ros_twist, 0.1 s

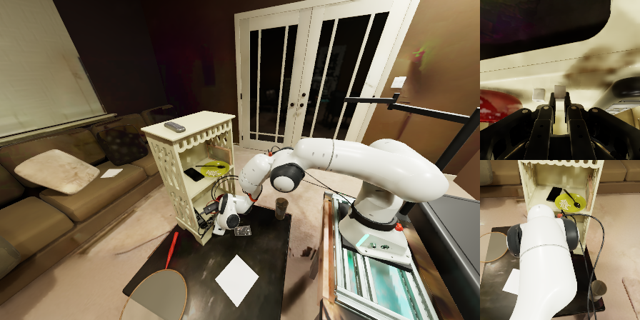R 748 33 117, 68 -36 -64, 45 89 -2, 13. Camera 255 553 967, 40 -76 -51, -90 -44 -4

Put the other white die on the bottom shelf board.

twist: {linear: {x: 0.000, y: 0.000, z: 0.000}, angular: {x: 0.03, y: 0.03, z: 0.00}}
gripper: {position: 0.000}
